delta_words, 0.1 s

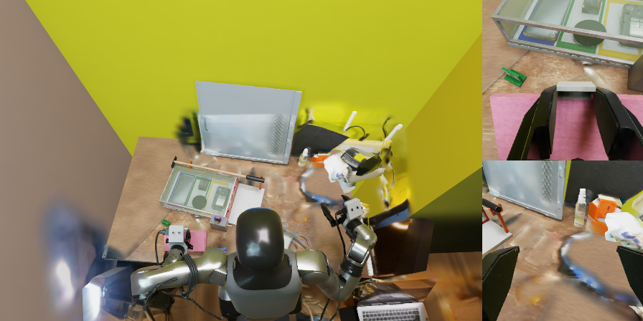R 303 965 385, -39 30 87, 92 4 40, 82. L -240 1061 310, 0 59 81, 100 2 -1, 30. Camera 1156, -2 87 50, 100 2 0

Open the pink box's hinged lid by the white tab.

R right 0 tipaway 0 open 1 L right 3 up 11 near 17 tipaway 11 cw 1 tipright 1 close 30
